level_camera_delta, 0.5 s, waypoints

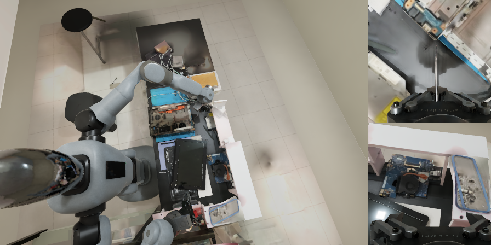R 71 860 -160, 55 81 18, 31 -1 -95, 102. L 121 1123 434, 0 100 1, -78 0 63, 4. Camera 1165, 0 96 29, 100 0 0

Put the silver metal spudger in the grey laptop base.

L498474498500500500496
